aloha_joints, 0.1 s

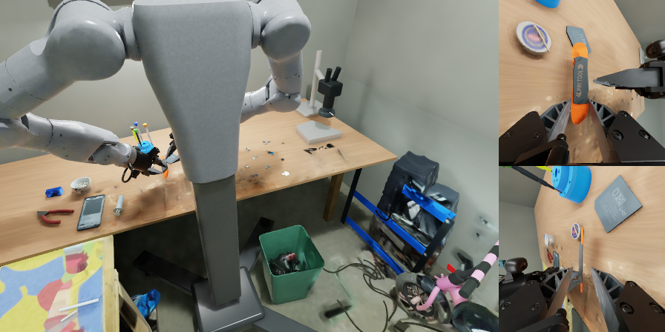R joints -59 -66 18 -71 110 37 -8, 325 101 66, -2 77 -64, 3 -64 -77, 29. L joints 75 -28 -21 -95 -104 17 -1, 282 137 50, 28 -61 -74, 3 -77 64, 28. Camera -628 101 707, 75 -27 -60, -34 -94 -1
[1.307, -0.496, -0.359, -1.654, -1.811, 0.289, -0.020, 0.34, -1.036, -1.154, 0.313, -1.243, 1.919, 0.652, -0.137, 0.36]

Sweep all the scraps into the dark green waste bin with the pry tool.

[1.307, -0.496, -0.359, -1.654, -1.811, 0.289, -0.020, 0.26, -1.034, -1.192, 0.303, -1.197, 1.902, 0.644, -0.121, 0.34]
